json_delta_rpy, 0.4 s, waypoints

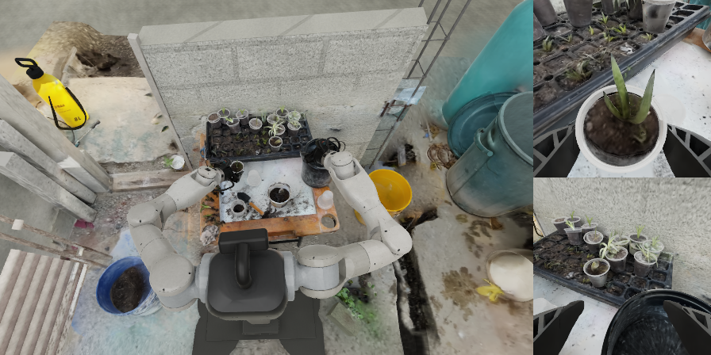R 569 -290 269, 77 35 -54, 41 -91 1, 82. L 591 52 105, 55 -52 -65, -69 -72 0, 62. Camera -151 -49 1328, 49 -3 -87, -8 -100 -1

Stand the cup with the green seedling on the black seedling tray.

{"right": {"position": {"x": 0.2, "y": 0.0, "z": 0.2}, "rotation": {"roll": 0.1, "pitch": 0.0, "yaw": 0.0}, "grip": 1.00}, "left": {"position": {"x": 60.2, "y": 16.8, "z": 61.6}, "rotation": {"roll": -0.5, "pitch": -0.6, "yaw": 16.2}, "grip": 0.59}}
